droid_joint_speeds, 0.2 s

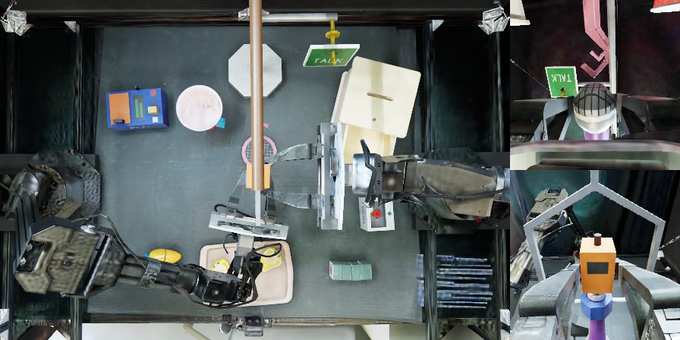R joints -8 -20 39 -18 -25 17, 29 -15 365, 0 100 5, 100 0 1, 32. L joints -23 38 -2 84 102 57, 30 -6 198, 99 -17 4, 16 98 7, 36. Camera 19 -3 861, 4 0 -100, 0 -100 0

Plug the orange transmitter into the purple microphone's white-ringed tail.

[0.00, 0.00, 0.01, 0.03, -0.04, -0.02, 1.00, 0.00, 0.03, -0.01, -0.02, 0.01, 0.00, 1.00]
